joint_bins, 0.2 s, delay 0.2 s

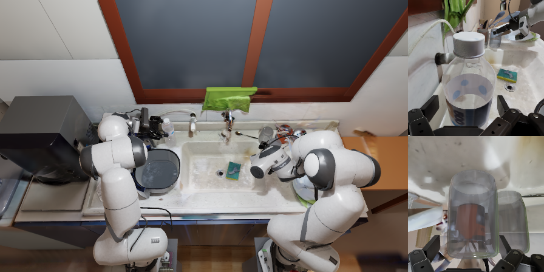R joints -38 21 39 -144 -132 127 -28, 560 -375 98, 71 -49 -51, 57 82 0, 88. L joints 6 39 11 -99 -72 97 137, 642 246 156, 9 -90 -42, -99 -11 1, 88. Camera -124 42 1277, 54 0 -84, -1 -100 0

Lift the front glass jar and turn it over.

128 128 128 128 128 128 128 254 128 128 128 128 128 128 128 255
